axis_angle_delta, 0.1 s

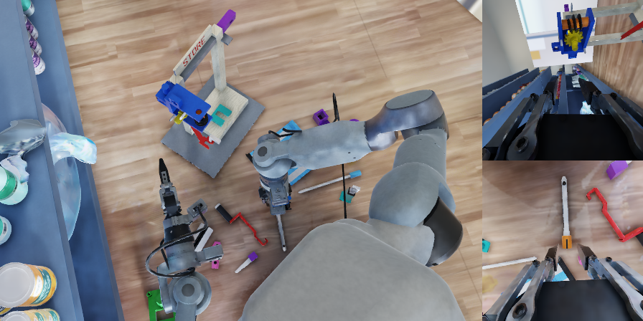R 219 -217 33, -21 8 -97, 60 80 -6, 36. L 445 -36 390, 85 -53 0, 5 7 -100, 42. Camera 116 44 1433, 19 -20 -96, -72 -69 0

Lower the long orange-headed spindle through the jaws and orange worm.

right position: -0.3 0.1 -0.7; rotation: 0.21 0.97 -0.10 0.2; gripper: 3.6
left position: 0.0 0.0 0.0; rotation: 0.17 -0.30 0.94 0.1; gripper: 4.1
